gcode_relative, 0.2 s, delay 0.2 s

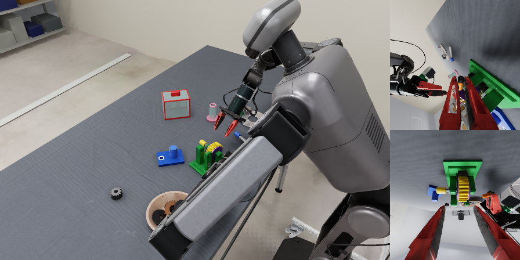R 292 -56 139, 17 62 -76, -96 28 0, 54. L 211 26 83, 21 -87 -45, 31 50 -81, 10. Camera -140 808 906, 42 -66 -63, -84 -54 0

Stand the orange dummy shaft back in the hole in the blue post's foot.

T1 G91 G1 X0.0 Y0.0 Z0.0 A0.0 B0.0 C0.0 S55.1
T2 G91 G1 X-2.5 Y0.0 Z0.3 A-0.8 B1.3 C-0.5 S0.0
